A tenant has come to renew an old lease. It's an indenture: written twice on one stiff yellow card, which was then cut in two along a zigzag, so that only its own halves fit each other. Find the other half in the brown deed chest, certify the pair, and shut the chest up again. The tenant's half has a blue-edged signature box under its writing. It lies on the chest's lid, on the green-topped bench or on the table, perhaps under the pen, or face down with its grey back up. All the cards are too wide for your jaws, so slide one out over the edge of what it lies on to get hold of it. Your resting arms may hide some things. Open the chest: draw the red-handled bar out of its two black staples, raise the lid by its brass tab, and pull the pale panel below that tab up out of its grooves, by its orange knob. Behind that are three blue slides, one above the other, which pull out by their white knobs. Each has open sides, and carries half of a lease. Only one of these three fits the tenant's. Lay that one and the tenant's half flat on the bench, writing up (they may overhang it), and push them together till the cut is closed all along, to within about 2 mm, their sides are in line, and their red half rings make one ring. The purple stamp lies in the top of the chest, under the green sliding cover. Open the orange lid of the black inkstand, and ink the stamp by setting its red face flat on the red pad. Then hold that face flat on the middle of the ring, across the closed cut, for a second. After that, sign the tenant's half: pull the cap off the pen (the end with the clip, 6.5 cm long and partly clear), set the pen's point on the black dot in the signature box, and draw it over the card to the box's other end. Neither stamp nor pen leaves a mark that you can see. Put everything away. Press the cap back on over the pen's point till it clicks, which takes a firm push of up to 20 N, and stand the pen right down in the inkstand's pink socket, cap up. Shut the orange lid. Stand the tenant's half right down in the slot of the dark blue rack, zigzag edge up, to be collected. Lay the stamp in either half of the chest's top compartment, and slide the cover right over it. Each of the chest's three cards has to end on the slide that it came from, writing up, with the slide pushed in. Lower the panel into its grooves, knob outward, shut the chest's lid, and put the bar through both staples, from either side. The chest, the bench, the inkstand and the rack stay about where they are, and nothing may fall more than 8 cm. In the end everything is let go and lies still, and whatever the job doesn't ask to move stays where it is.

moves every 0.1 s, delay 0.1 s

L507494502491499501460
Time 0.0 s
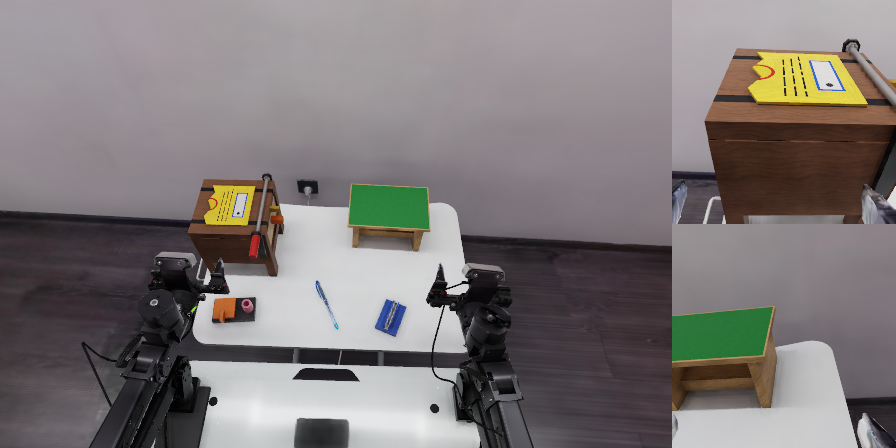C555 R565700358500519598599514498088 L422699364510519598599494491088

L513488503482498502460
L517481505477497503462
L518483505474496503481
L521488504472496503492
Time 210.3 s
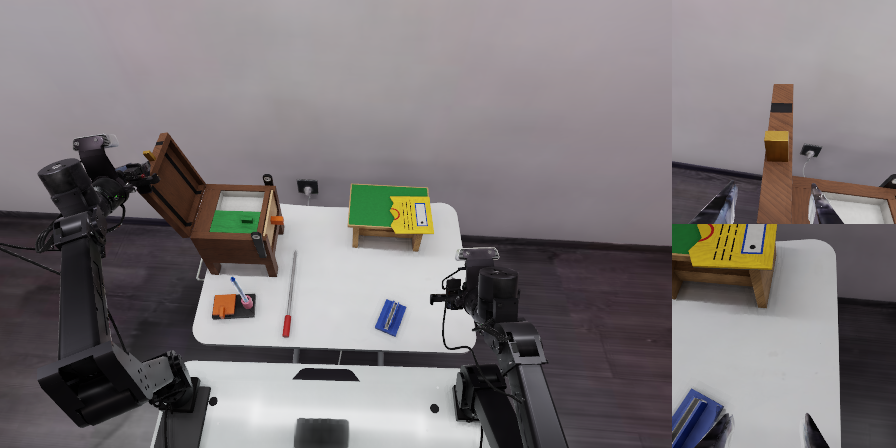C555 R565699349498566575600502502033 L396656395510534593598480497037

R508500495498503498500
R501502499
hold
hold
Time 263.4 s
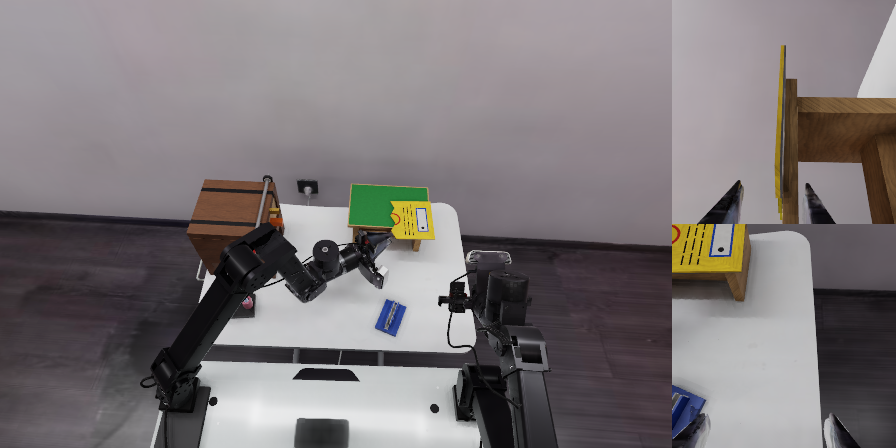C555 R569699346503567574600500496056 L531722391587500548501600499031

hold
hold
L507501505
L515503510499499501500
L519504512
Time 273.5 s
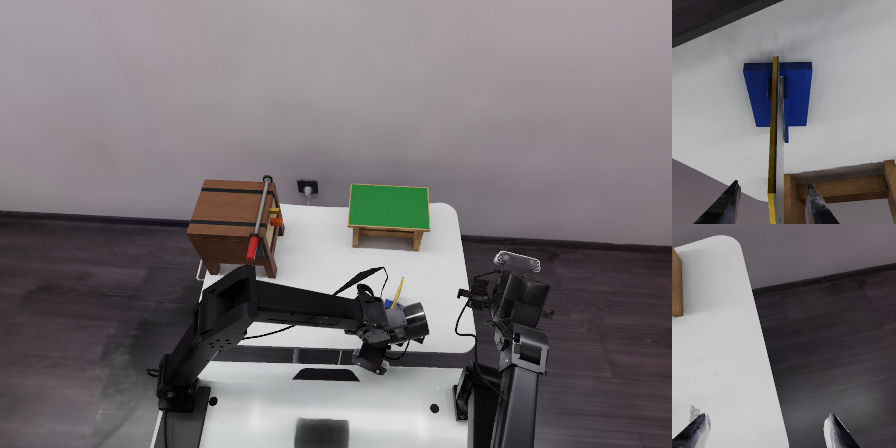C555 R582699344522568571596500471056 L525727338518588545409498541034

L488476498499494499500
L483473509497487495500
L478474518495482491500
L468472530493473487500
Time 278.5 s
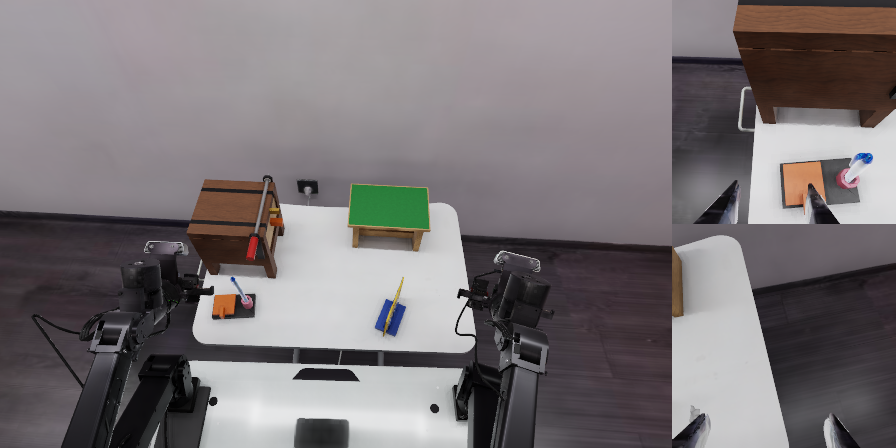C555 R582699344522568571596500471056 L416698353503567574600500497034

done
